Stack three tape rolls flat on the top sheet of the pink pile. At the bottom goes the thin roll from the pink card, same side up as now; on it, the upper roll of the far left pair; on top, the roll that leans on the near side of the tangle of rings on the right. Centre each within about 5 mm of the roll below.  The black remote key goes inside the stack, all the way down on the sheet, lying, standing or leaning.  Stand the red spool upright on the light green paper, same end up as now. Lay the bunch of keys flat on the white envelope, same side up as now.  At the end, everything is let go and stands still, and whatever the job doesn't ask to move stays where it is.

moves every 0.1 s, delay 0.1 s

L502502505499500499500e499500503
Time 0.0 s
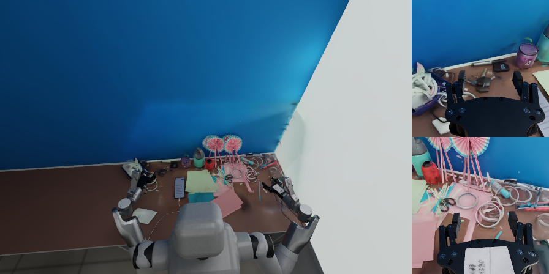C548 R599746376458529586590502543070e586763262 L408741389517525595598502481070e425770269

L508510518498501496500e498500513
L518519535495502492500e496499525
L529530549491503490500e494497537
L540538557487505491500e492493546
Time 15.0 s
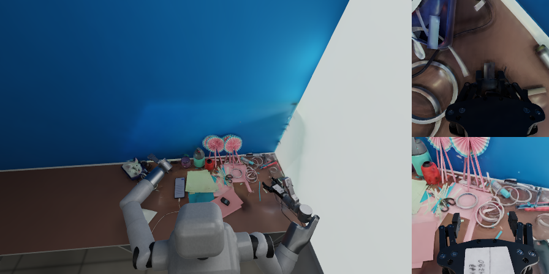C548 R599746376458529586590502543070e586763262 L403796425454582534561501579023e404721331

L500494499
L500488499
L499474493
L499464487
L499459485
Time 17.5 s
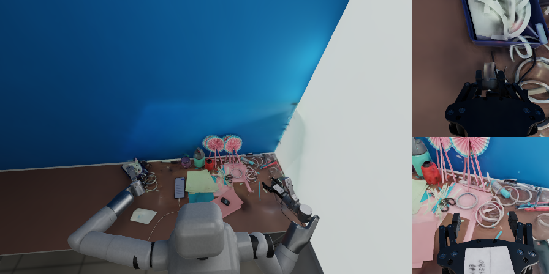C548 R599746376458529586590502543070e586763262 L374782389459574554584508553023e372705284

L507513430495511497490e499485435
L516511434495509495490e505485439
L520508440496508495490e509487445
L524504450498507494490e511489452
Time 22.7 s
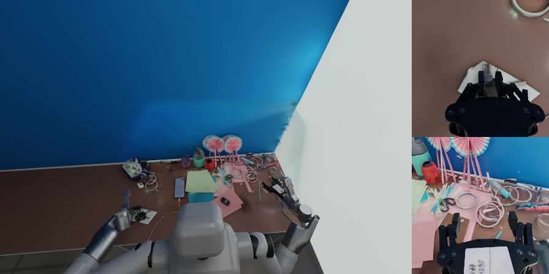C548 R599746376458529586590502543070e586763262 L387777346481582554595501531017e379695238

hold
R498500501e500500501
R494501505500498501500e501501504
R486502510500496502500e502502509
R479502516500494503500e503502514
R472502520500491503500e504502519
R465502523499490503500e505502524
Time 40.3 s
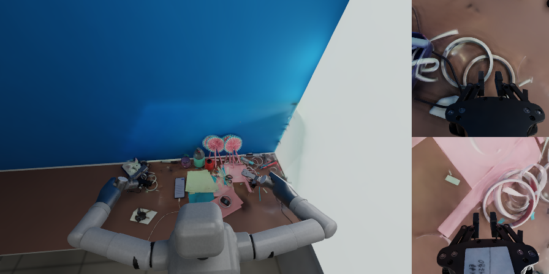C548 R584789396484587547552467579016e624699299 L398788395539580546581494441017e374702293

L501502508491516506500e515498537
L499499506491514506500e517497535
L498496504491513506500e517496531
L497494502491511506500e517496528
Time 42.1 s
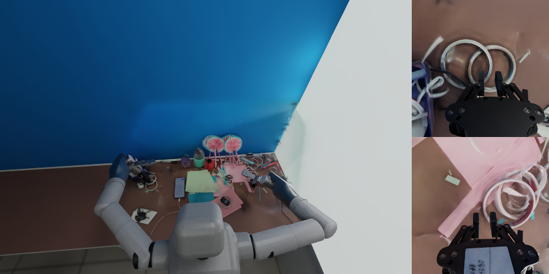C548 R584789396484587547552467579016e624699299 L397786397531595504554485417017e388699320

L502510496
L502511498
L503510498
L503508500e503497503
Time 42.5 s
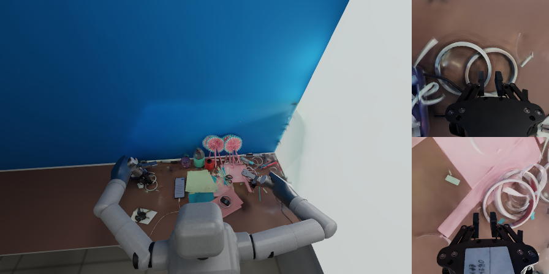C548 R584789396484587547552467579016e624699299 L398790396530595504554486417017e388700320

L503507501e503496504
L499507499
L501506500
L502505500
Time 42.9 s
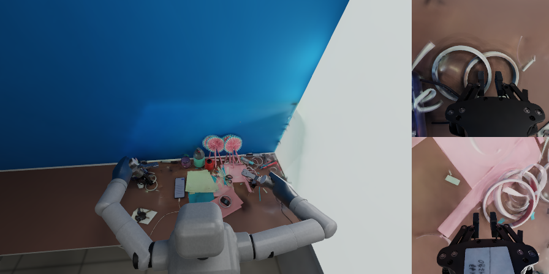C548 R584789396484587547552467579016e624699299 L399793396530595504554486417017e389700321

L501505499
L500503500500500501484
L500502500500500500484
L500501499500500500492
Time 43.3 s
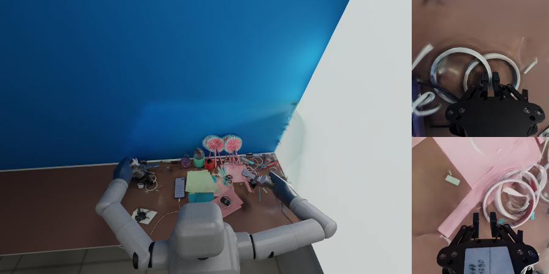C548 R584789396484587547552467579016e624699299 L399794396530595504554486417007e389700321

L500501499500500500495
L500501499500500500495
L500501499500500500495
hold
L505500499
L511500499
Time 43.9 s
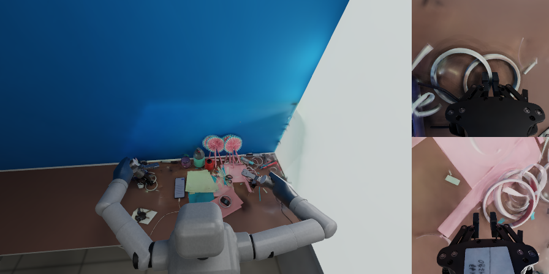C548 R584789396484587547552467579016e624699299 L399794396530595504554487417006e389700321

L515499499
L515499499
L515498500
L514497500
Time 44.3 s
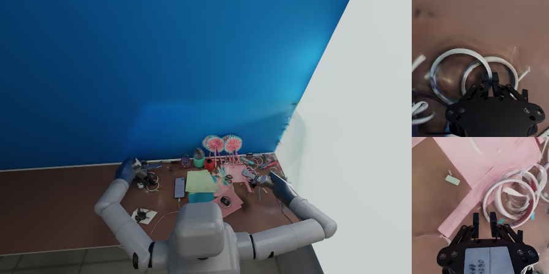C548 R584789396484587547552467579016e624699299 L404794395530595504554487417006e388699320

L510483501
L504469501
L500476503
L499491502e501491500
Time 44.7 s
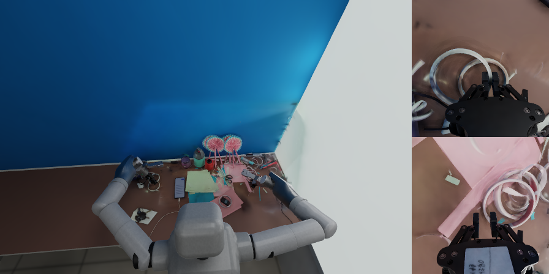C548 R584789396484587547552467579016e624699299 L408787395530595504554486417006e388696319

Le502495501
hold
hold
hold
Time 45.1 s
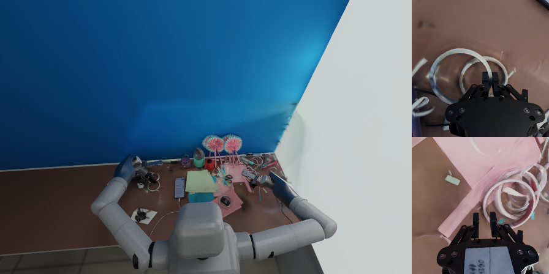C548 R584789396484587547552467579016e624699299 L407786395530595504554487417006e388694320

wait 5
L509500502500502500495e503500503
L533501505500508501495e511500512
L567501508501517501495e522499523
L600502505501526500495e534500531
L624503496502532500495e545501536
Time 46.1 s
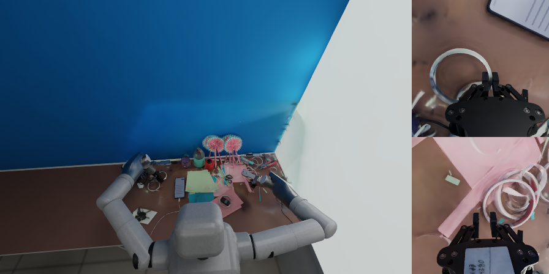C548 R584789396484587547552467579016e624699299 L425786398529596500540488409006e395694326

L640504480502536500495e554503537
L645504461502539499495e560504533
L643503444502539497495e564505528
L632501430502538497495e564506521
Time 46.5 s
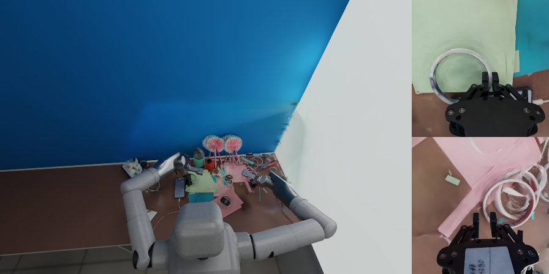C548 R584789396484587547552467579016e624699299 L480787389527596489490492401006e415695339

L614499423502535496495e560506514
L592498425501529496495e552505508
L565498438501522497495e540505504
L537498461500513498495e524503501
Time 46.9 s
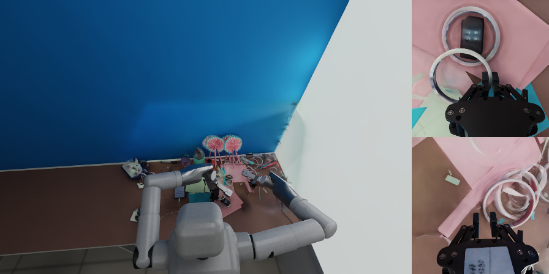C548 R584789396484587547552467579016e624699299 L522787360525595480447496415006e437696345

L514499484500505499495e509501500
L503500497
hold
hold
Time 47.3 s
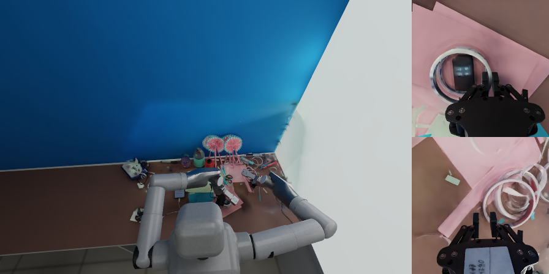C548 R584789396484587547552467579016e624699299 L529787354524595479441497420006e442697345

hold
L500505501
L500509501500500499495
L499510501
L498509501501500499495
L499507502e495511500
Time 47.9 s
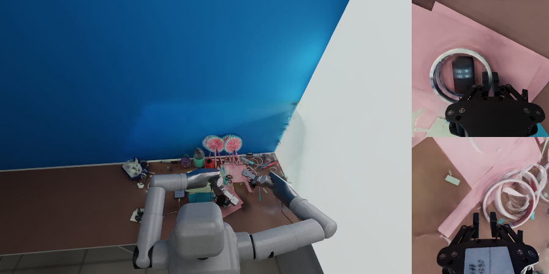C548 R584789396484587547552467579016e624699299 L529789354525594479441498420006e442699345

L498507500e496513500
L500506498
L500507500
L500505501
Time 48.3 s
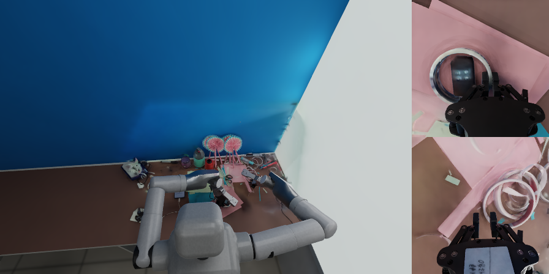C548 R584789396484587547552467579016e624699299 L529792354526594480440499420006e441702345

L499503500
hold
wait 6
L500500500500500500514
L500500500500500500513
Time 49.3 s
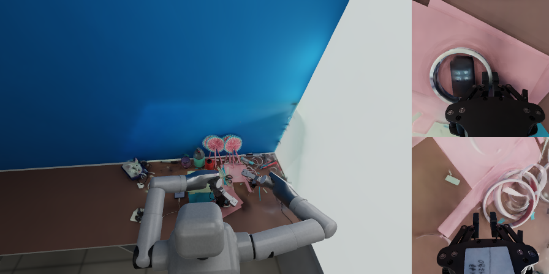C548 R584789396484587547552467579016e624699299 L529793354526594480441499420007e441703345

L500500500500500500510
hold
hold
hold
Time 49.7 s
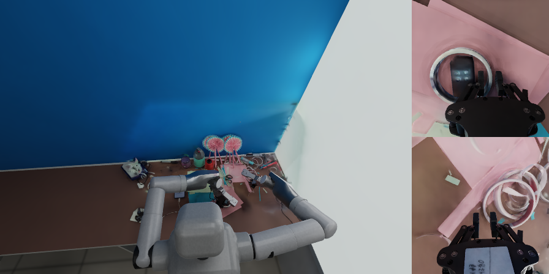C548 R584789396484587547552467579016e624699299 L529793354526594480441499420017e441703345

hold
L500496500
L500491500
L501473501500500500540
L501458501500500500540
L502469502500500499540
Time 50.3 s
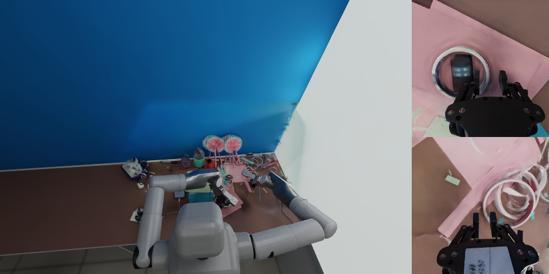C548 R584789396484587547552467579016e624699299 L528787354525594479440498420039e440700345

L501488502500500499522
L500498499500500500510
hold
hold
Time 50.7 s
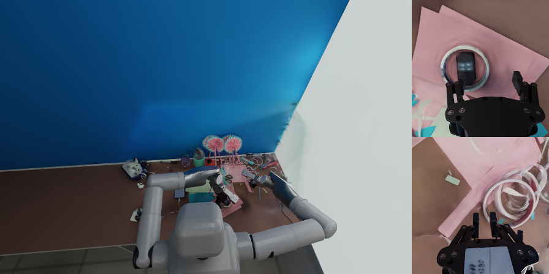C548 R584789396484587547552467579016e624699299 L529782354526594479440499420069e439697345

hold
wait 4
L493501507500498500500e496499500
L473504525500495501500e484496499
L443508549501490503500e468492496
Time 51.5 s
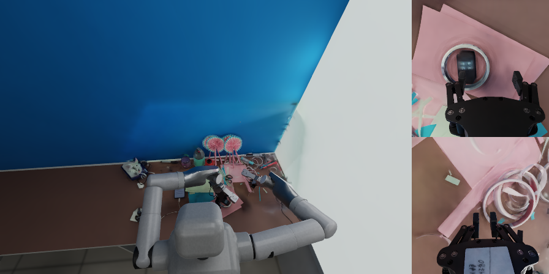C548 R584789396484587547552467579016e624699299 L527781356526594480441499419069e437696345

L414508566502484504500e454488492
L390505571502481504500e443486485
L371502567501479503500e438486478
L362500554501478501500e438487471
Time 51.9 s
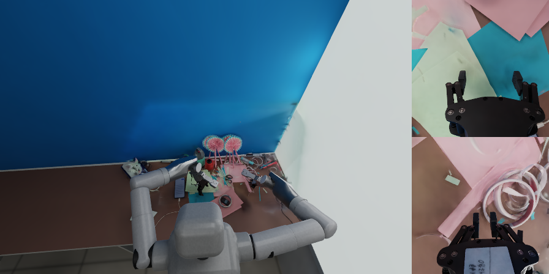C548 R584789396484587547552467579016e624699299 L492783380527596487459499409069e419692340

L360498537501478500500e441488466
L369497519501480500500e448491463
L388497505501483499500e457495465
L416499496500487499500e468498471
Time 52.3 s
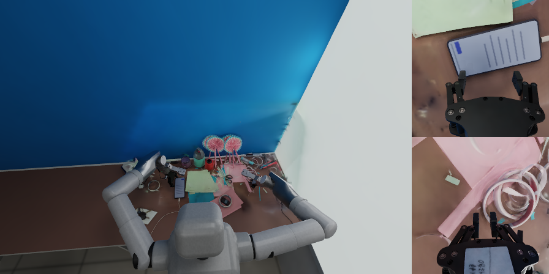C548 R584789396484587547552467579016e624699299 L439782393530595496486501401069e398688328

L449500494500492499500e482499482
L479500496500497500500e493499492
L494500499
hold
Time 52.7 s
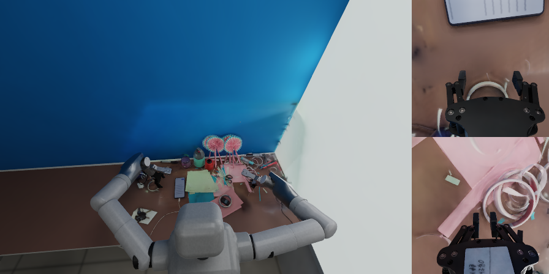C548 R584789396484587547552467579016e624699299 L422782392531595500496501400069e390687321

hold
hold
L497510499500500500482
L494518499500500500482
L493523498499500500469
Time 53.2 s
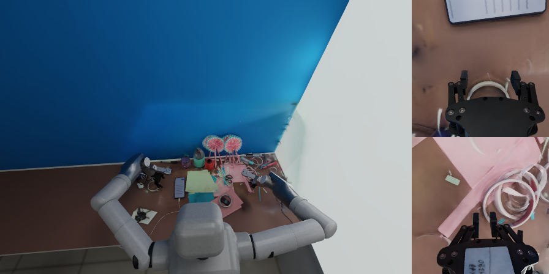C548 R584789396484587547552467579016e624699299 L421784392531595500496501400059e390688321

L492523498499500500478
L494521498500500500485e498517500
L495518498500500501495e497516499
L498514499
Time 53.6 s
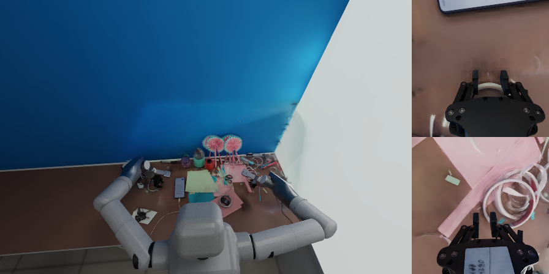C548 R584789396484587547552467579016e624699299 L418792392530595500495501400032e390693322

L496512500
L493507500
L491503501
L491501501
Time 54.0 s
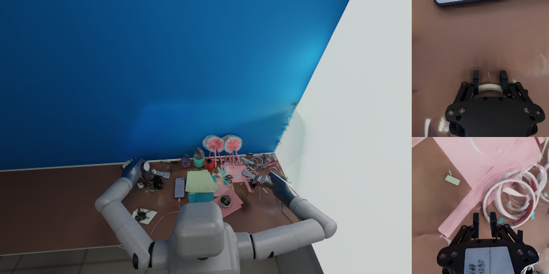C548 R584789396484587547552467579016e624699299 L417795392531595500496501400031e390696322

L491501500
L493501499
L493502499
L492502499
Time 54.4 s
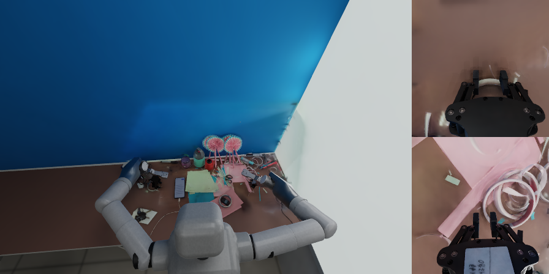C548 R584789396484587547552467579016e624699299 L414795392531595500496501400031e390696322

L492502499
L494501499
L497501499
L498501499
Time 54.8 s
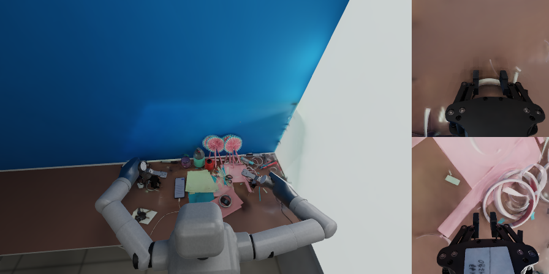C548 R584789396484587547552467579016e624699299 L412795393531595500496501400031e390697322

L499502498
L499502498
L499502498
L500501499
L505494499
L510487499
L513474500500500499511
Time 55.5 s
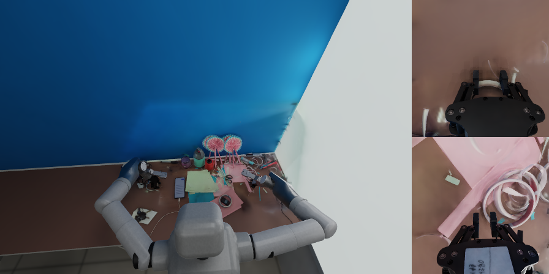C548 R584789396484587547552467579016e624699299 L413794392530595499496501400031e390696322

L515467501500500499511
L516461503501500500522
L518459502501500500516
L517458501501500499524
